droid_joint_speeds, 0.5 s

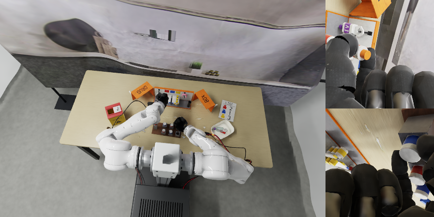R joints -86 -44 40 -108 -88 0 7, 359 -77 50, 8 5 -100, -86 -51 -10, 19, tips -36 -147 185, -18 -169 182, -25 -129 97, -21 -133 86, 2 -125 79. L joints 64 -60 -40 -120 102 -21 -59, 467 88 234, 34 41 -85, 88 -45 14, 11, tips -27 137 199, -10 153 189, -20 121 109, -9 124 99, 0 122 84. Camera -181 10 1372, 46 3 -89, 10 -100 1

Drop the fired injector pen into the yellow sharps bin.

[0.00, 0.00, 0.00, 0.00, 0.00, 0.00, 0.00, 1.00, 0.000, 0.000, 0.000, 0.000, 0.000, 0.000, 0.000, 0.000, 0.000, 0.000, 0.000, 0.000, 0.000, 0.000, 0.000, 0.34, 0.42, -0.40, -0.35, -0.09, 0.27, -0.24, 1.00, 0.000, 0.000, 0.000, 0.000, 0.000, 0.000, 0.000, 0.000, 0.000, 0.000, 0.000, 0.000, 0.000, 0.000, 0.000]
